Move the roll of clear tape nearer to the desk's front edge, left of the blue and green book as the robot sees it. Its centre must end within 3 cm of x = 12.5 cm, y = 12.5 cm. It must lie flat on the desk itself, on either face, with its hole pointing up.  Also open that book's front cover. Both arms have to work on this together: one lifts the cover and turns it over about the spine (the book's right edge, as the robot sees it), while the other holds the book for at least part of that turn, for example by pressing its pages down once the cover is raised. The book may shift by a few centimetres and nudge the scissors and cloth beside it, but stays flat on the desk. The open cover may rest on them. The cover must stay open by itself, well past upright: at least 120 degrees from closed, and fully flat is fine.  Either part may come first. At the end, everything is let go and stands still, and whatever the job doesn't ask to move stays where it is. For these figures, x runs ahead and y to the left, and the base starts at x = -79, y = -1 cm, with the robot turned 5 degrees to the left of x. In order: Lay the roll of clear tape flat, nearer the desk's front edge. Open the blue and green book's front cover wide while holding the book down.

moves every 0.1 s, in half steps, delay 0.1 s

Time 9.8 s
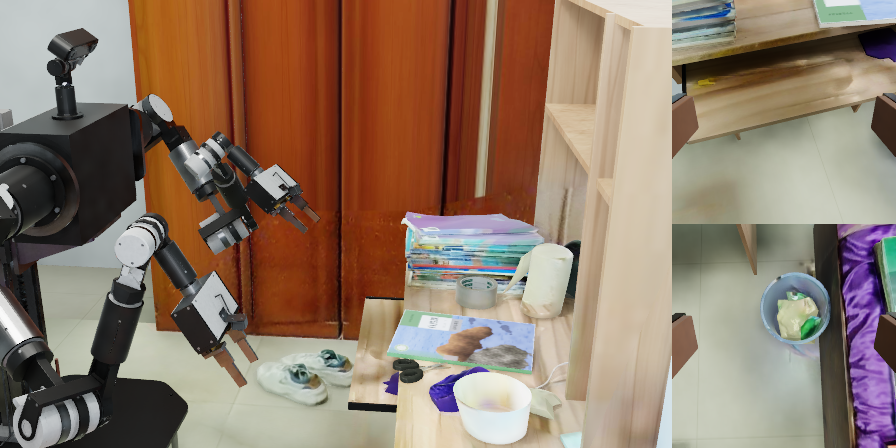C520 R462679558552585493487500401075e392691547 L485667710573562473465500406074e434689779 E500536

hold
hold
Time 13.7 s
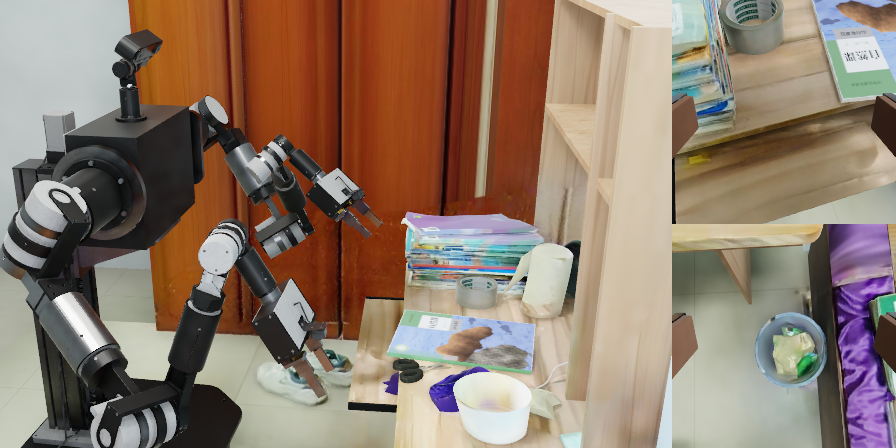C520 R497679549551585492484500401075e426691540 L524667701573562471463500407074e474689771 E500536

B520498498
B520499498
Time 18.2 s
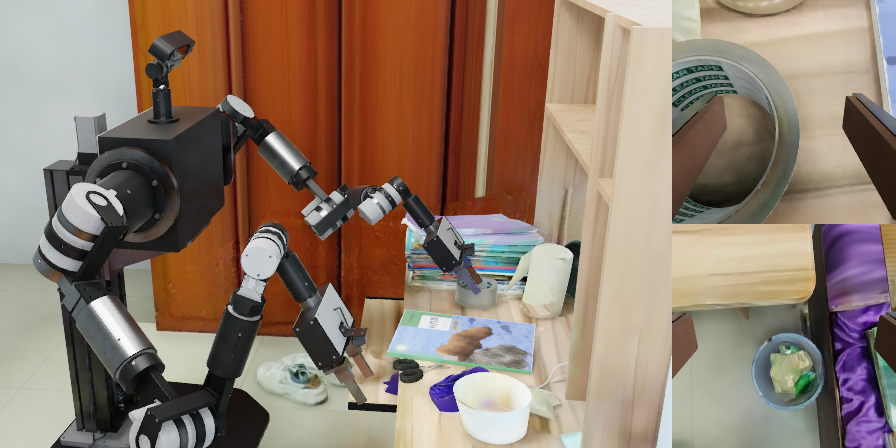C520 R513679544551585491483500401075e443691536 L584695680563576485477500403047e505669763 E500536

L504518499500498500493
L502516500500498500495
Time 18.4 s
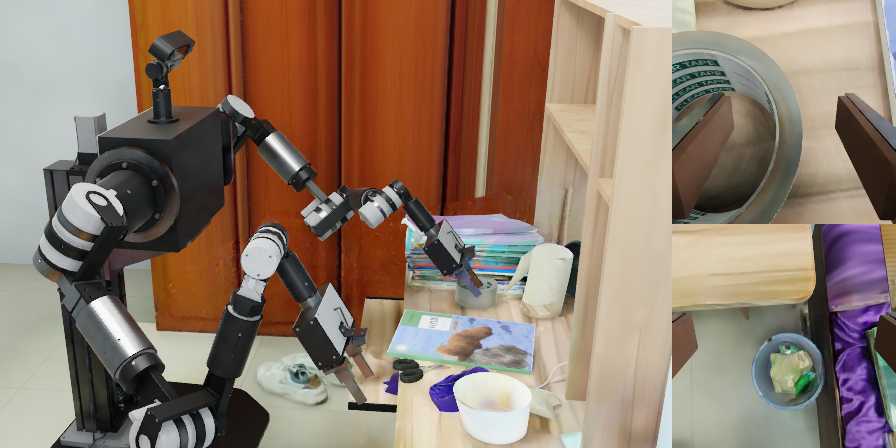C520 R513679544551585491483500401075e443691536 L584697680563576485477500403042e505669763 E500536

L502516500500500500493
L502516500500500500494
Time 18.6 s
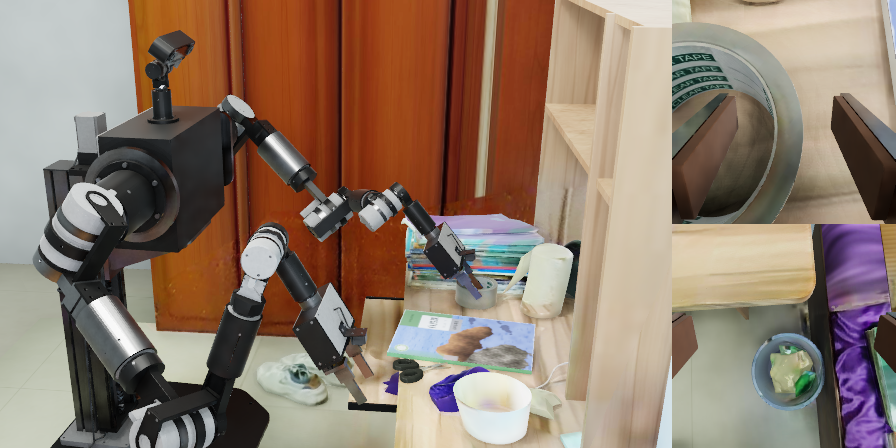C520 R513679544551585491483500401075e443691536 L584698680563576485477500403038e505670763 E500536

L502516500500500500493
L502516500500500500495
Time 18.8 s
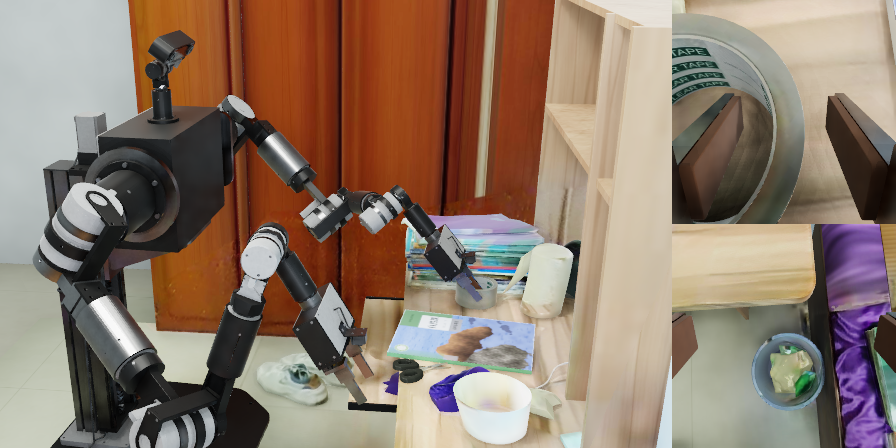C520 R513679544551585491483500401075e443691536 L585700680563576485477500403034e504671763 E500536

L502510502
L500504502500500500468
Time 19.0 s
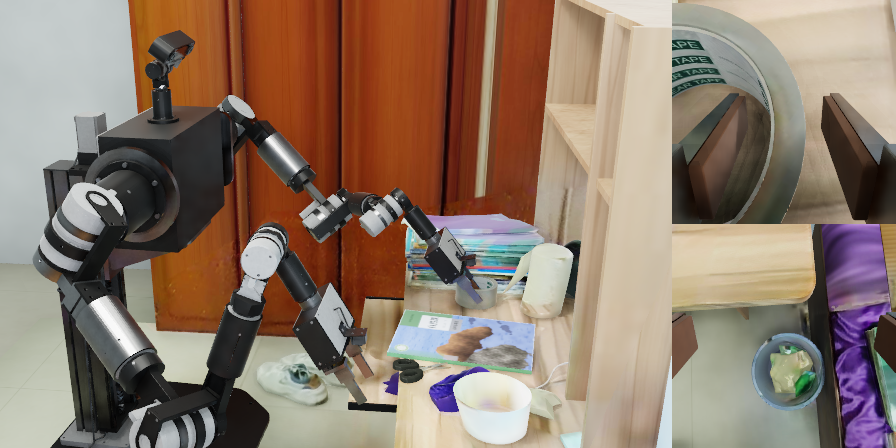C520 R513679544551585491483500401075e443691536 L585701680563576485477500403031e504671763 E500536

L500500500500500500469
L500500500500500502484
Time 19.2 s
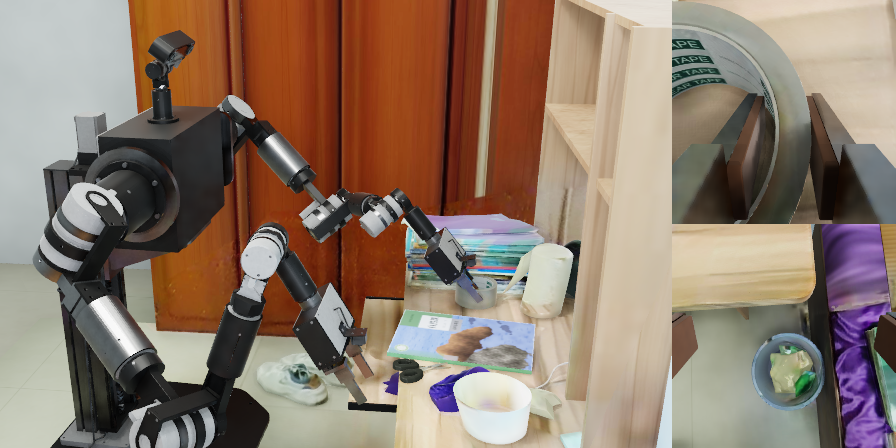C520 R513679544551585491483500401075e443691536 L585701680563576485477500403016e504671763 E500536

L500502500500500502484
L500500500500500500484
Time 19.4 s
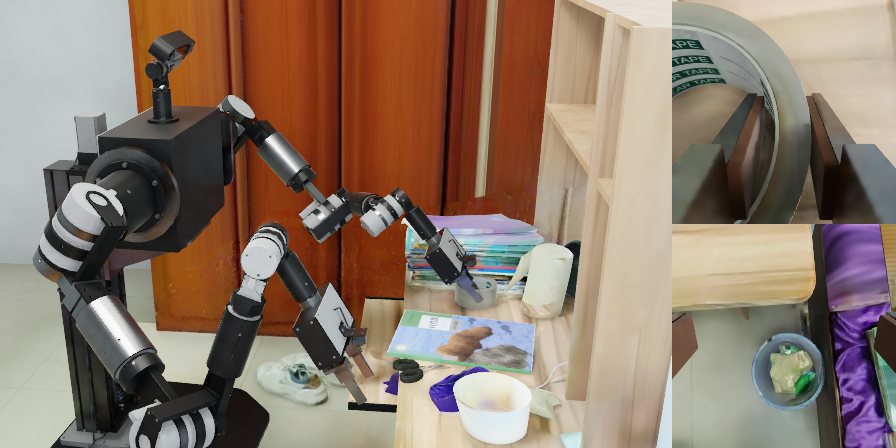C520 R513679544551585491483500401075e443691536 L585701680562577485478500403016e504671763 E500536

L500492500
L500484500
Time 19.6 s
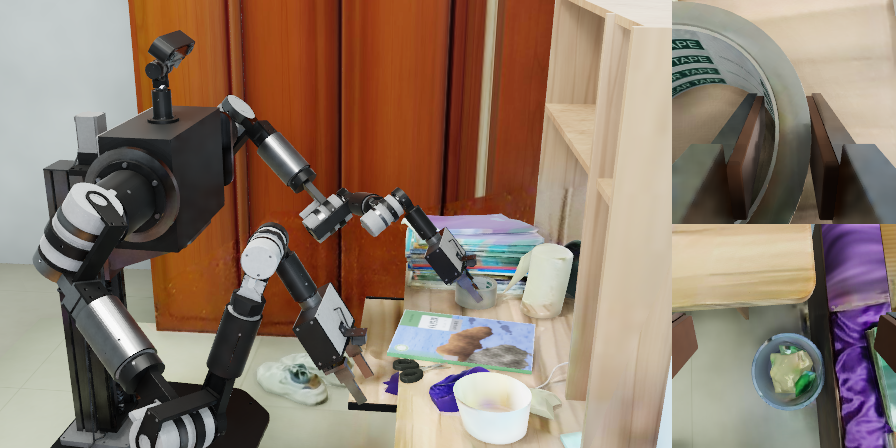C520 R513679544551585491483500401075e443691536 L585701680562577485478500403016e504671763 E500536

L496480499
L491480495
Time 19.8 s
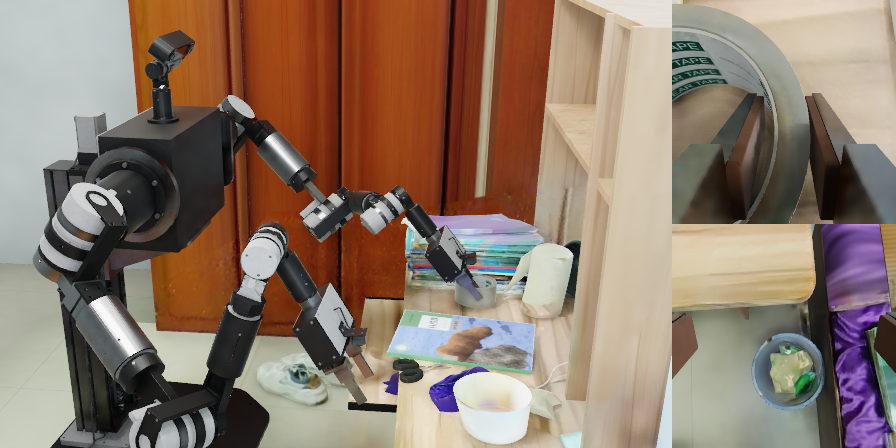C520 R513679544551585491483500401075e443691536 L584700680562577485478499402017e505670763 E500536

L487482494
L485484495
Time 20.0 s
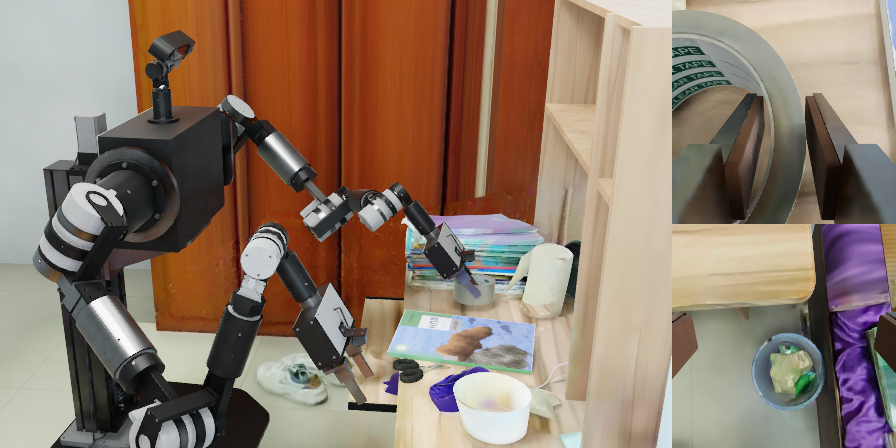C520 R513679544551585491483500401075e443691536 L583698679562577485478499402017e505670762 E500536

L491492495
hold
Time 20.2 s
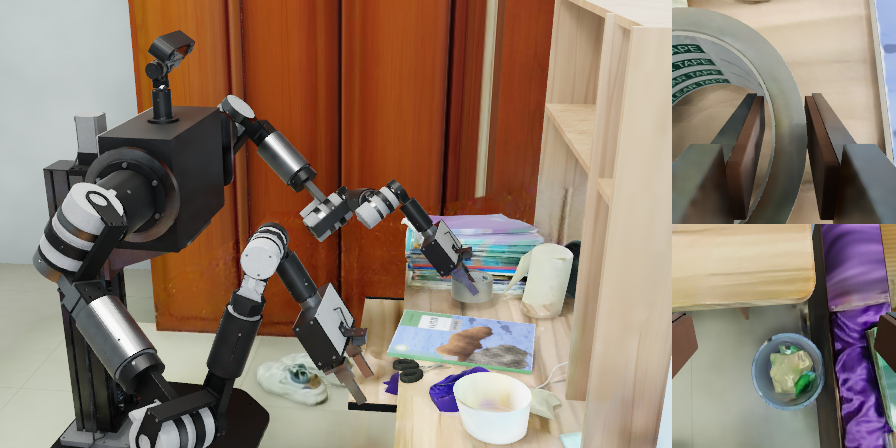C520 R513679544551585491483500401075e443691536 L582696679562577485478500403016e504670762 E500536

hold
hold
